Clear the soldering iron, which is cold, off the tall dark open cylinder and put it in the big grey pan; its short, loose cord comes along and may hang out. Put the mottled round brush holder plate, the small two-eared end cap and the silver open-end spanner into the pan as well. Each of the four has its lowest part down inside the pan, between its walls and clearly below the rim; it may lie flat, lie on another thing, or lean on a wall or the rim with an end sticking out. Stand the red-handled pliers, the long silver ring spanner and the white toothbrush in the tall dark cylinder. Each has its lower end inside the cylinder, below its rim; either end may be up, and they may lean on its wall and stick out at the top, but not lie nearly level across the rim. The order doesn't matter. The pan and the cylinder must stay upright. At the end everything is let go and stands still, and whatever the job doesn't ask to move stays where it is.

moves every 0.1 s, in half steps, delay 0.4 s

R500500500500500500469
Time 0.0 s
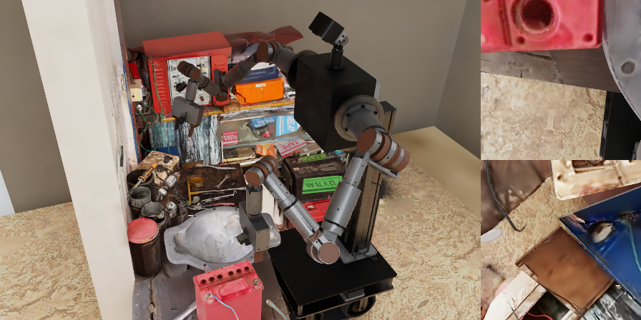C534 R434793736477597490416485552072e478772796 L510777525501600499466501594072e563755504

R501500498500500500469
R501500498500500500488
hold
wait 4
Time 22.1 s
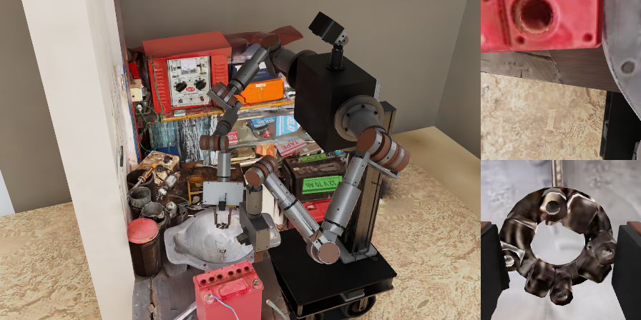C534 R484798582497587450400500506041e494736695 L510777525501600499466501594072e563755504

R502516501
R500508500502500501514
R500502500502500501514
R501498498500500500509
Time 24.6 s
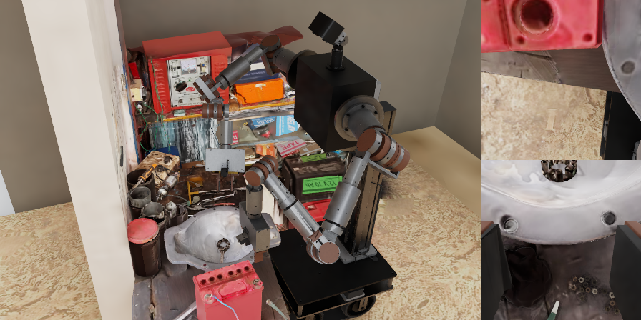C534 R486778607497587451400500505040e473739715 L510777525501600499466501594072e563755504

R436568573515486505500e478532550
R427582593520482505500e475538563
R420596612522480504500e476542572
R425598622522478504500e479544577
R432596631523476502500e484542581
R438588633522478499500e486536580
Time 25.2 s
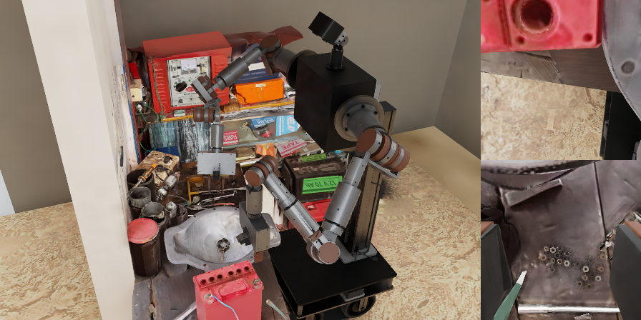C534 R475789619497591460400495495040e470744722 L510777525501600499466501594072e563755504

R449578626520480499500e490530575
R463566610517482500500e494524566
R475546582511486498500e496516547
R484526550507492498500e498508529
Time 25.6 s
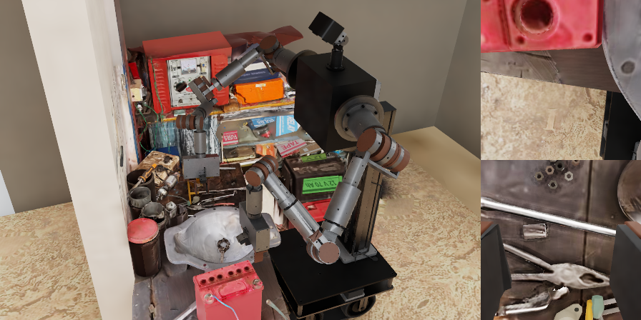C534 R459809645501597475403495476040e466752738 L510777525501600499466501594072e563755504

R496510518e499504510
R499502504
hold
hold
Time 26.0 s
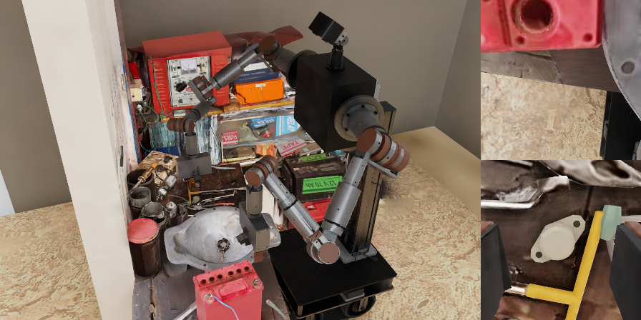C534 R452821666504599486407499464040e464756750 L510777525501600499466501594072e563755504

hold
R501510503504512499500
R501518503508524501500
R503520503510528501500
R503520503510528501500
R501520503510526501500
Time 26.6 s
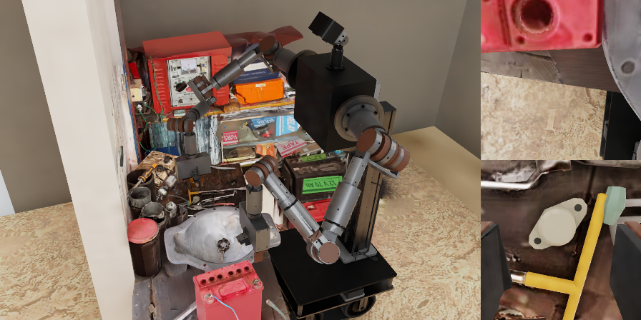C534 R451822667504599488406499465040e464757751 L510777525501600499466501594072e563755504

R501522503510526501500
R502524501506518502500
R502526501504510501500
R502528501504508499500
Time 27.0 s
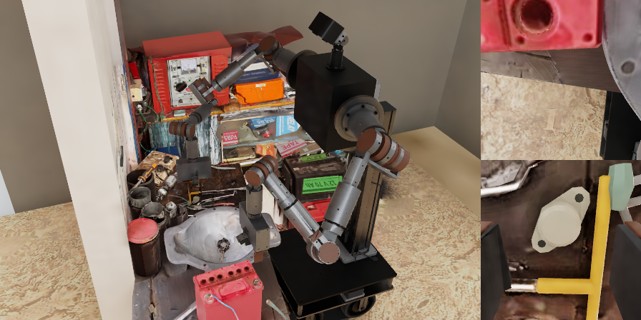C534 R452826668501600494401500486040e466758748 L510777525501600499466501594072e563755504

R502522501503506499500
R502514501
R500510500
R500506500500500500461
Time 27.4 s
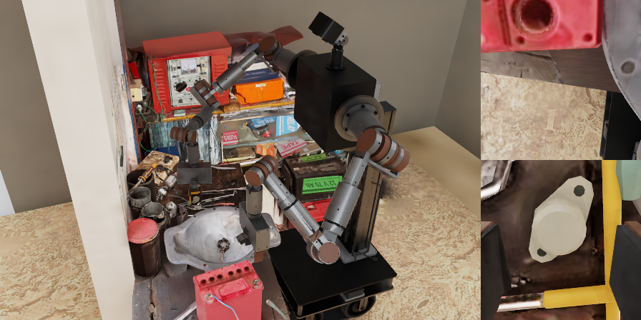C534 R452832668500600499400500498040e468760745 L510777525501600499466501594072e563755504

R500502500500500500461
R500500500500500500477
R500500500500500500477
R500500500500500500477
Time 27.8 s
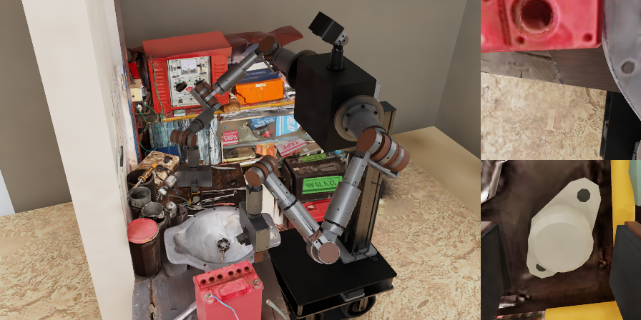C534 R452835668500600500400500500032e469761744 L510777525501600499466501594072e563755504

R500488500
R500476500
R502442494496500501490
R502410488493502502490
R504406470482504502490
R510412453474504501490
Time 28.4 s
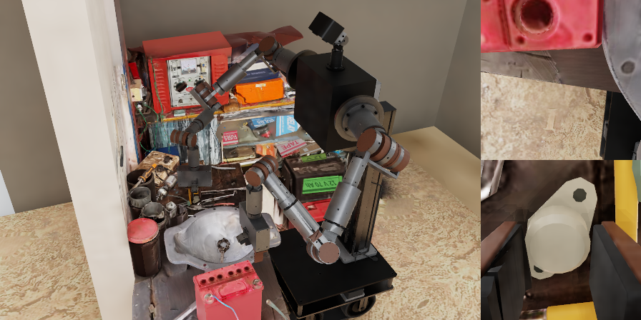C534 R452834669500600500400500500024e469760744 L510777525501600499466501594072e563755504

R514414450471504503490
R514416448470506502490
R515416446470506502490
R514416448470506502490
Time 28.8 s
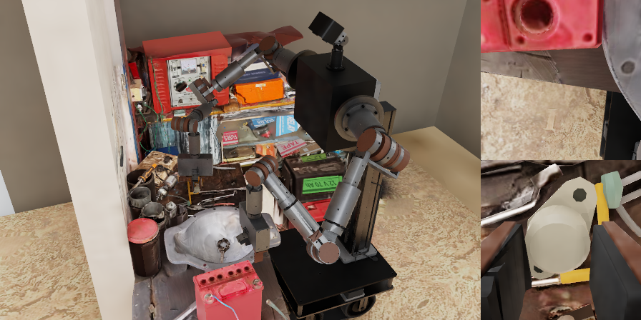C534 R454814663500599488400500502024e466757746 L510777525501600499466501594072e563755504

R508454471483502500490
R502492494
hold
hold
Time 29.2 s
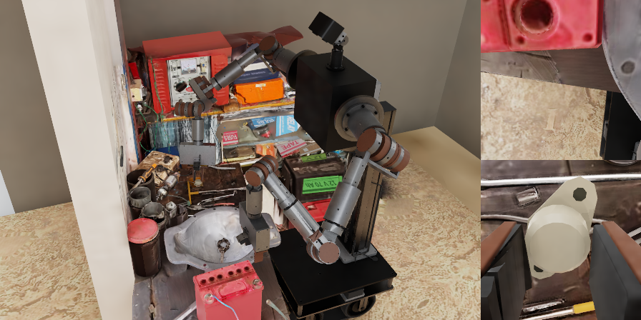C534 R457798652497595468400499506024e465756747 L510777525501600499466501594072e563755504

hold
R500498489e502500494
R502492458496502499490e506494470
R508486418491502497490e512488443
R515478386488502498490e521478416
R528474363488502498490e533470397
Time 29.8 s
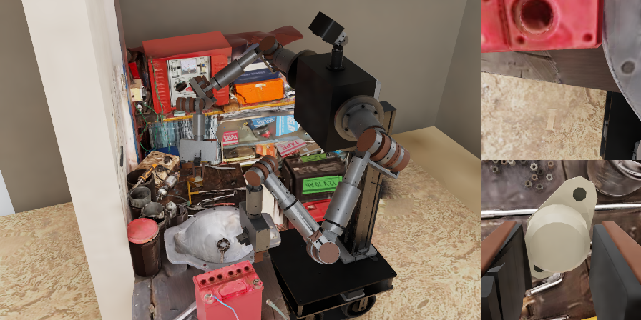C534 R458793649497593463400500507024e465755746 L510777525501600499466501594072e563755504

R542472353491500497490e543460386
R558470351491498497490e552450383
R569472359492498499490e561446390
R577476373495496502490e566446398
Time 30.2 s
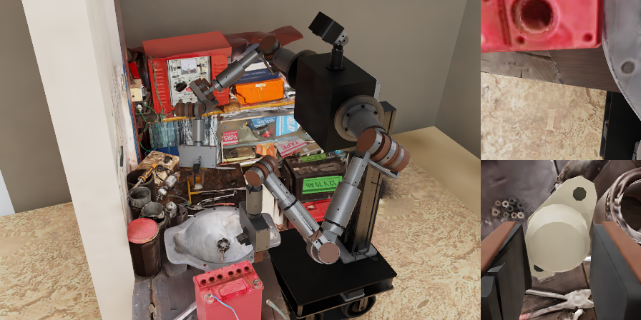C534 R459791630498590457400502509024e468752733 L510777525501600499466501594072e563755504

R579480392496496505490e568448412
R575486416498496506490e561454430
R556490444e547464451
R535494468499496502490e529480472
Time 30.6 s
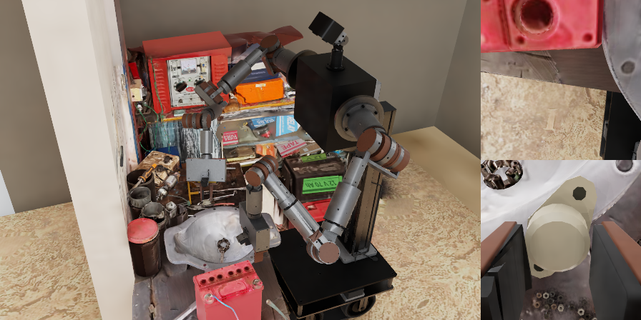C534 R471785599499587451400503509024e479742710 L510777525501600499466501594072e563755504

R515498486e512492491
R503500499
hold
hold
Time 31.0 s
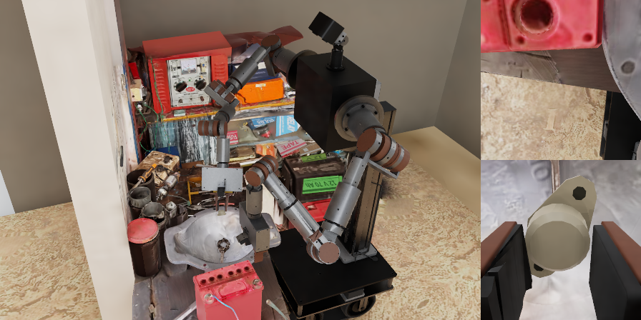C534 R484783583497587450400500506023e490733696 L510777525501600499466501594072e563755504

hold
R501512498
R499524497
R500528500
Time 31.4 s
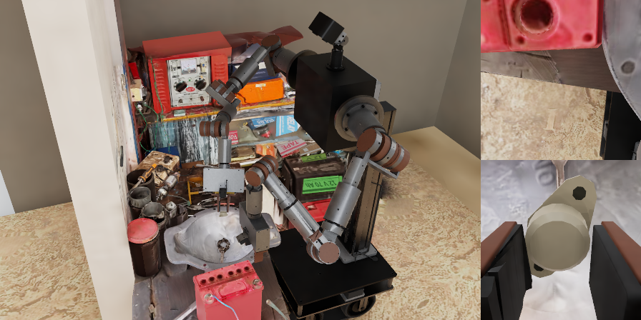C534 R485783582497587450400500505023e492733695 L510777525501600499466501594072e563755504

R502528501
R501528498503500499490
R501528498e506496496
R501528498
R500520500
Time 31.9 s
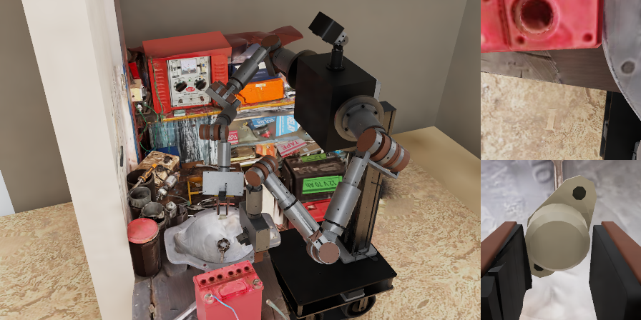C534 R484787582497586450400500505023e492734695 L510777525501600499466501594072e563755504

R502520501
R500524500
R500528500
R500528500
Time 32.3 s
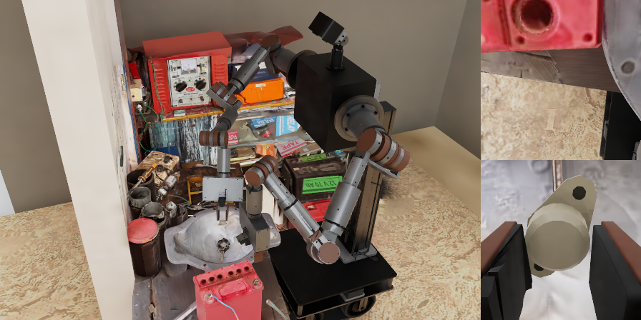C534 R484793582497587451400500506023e493734695 L510777525501600499466501594072e563755504

R503528499502502501490
R503528499
R503524499
R500518500
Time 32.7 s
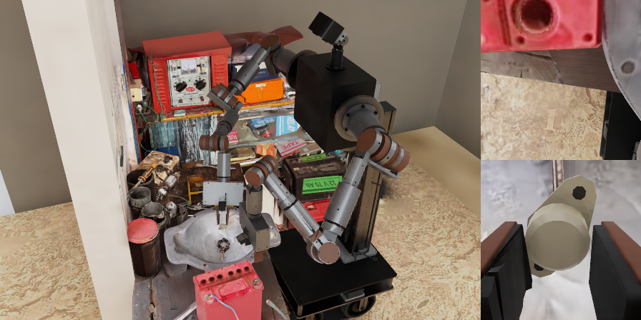C534 R484798582497587451400500506023e495736695 L510777525501600499466501594072e563755504

R500514500
R502508501500500500514
R502502501500500500514
R500500500500500500507
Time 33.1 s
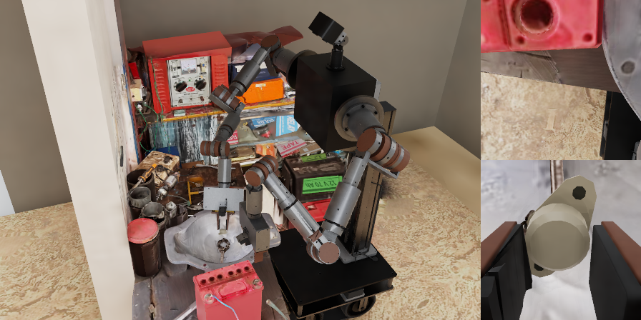C534 R484803581496587451400499506023e496737694 L510777525501600499466501594072e563755504

hold
hold
hold
R499488502
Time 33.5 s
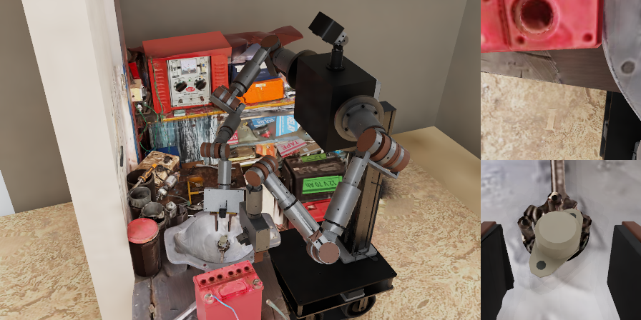C534 R484805582496587451400499506038e497737694 L510777525501600499466501594072e563755504

R499476502
R500452511500500500495
R499428521500500500495
R499430538
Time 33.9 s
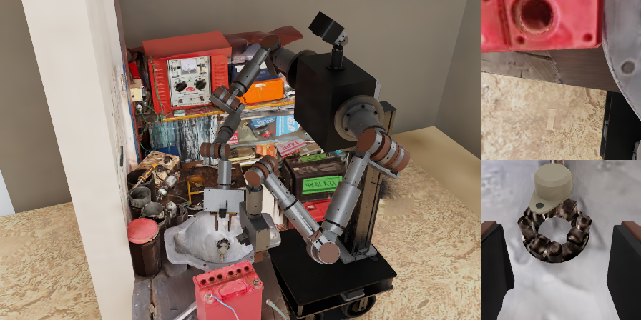C534 R485804582497587451400500506038e496737694 L510777525501600499466501594072e563755504

R501446558
R501450564e436506554
R499452568e438498554
R497452569
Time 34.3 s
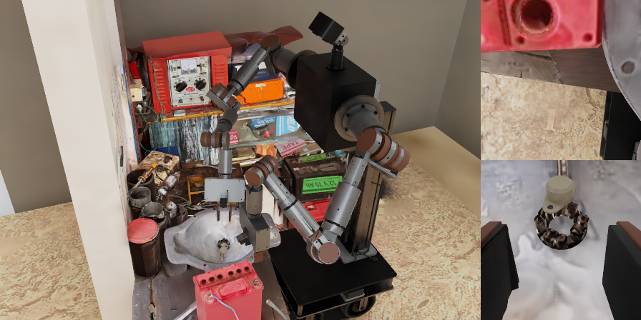C534 R485793585497587452400500506034e491737698 L510777525501600499466501594072e563755504

R499454570
R499474538
R497496508
hold
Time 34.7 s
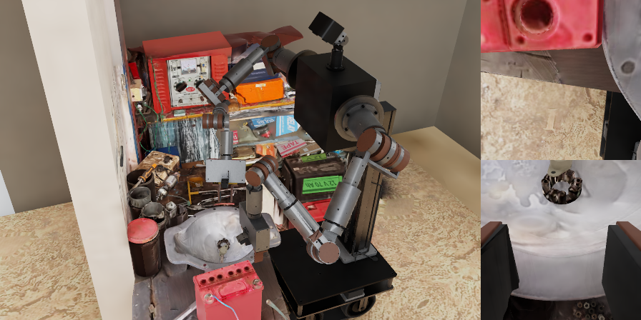C534 R486781601497587451400500506034e479739709 L510777525501600499466501594072e563755504

hold
R486500503499500497500e495502509
R452504515493504495500e480512533
R406510530487510493500e462524565
